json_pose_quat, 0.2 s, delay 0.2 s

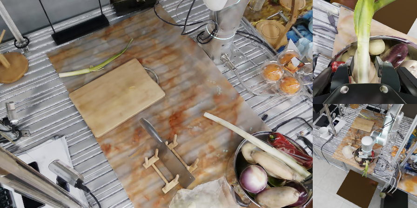R 100 630 154, 0 0 -100, 92 39 0, 42. Camera 623 546 990, -24 -39 -89, -88 48 2
{"arm": {"position": [0.100, 0.630, 0.154], "rotation": [0.001, -0.551, -0.835, 0.000], "gripper": 0.042}}

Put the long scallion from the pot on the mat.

{"arm": {"position": [0.099, 0.629, 0.149], "rotation": [0.001, -0.551, -0.835, 0.002]}}
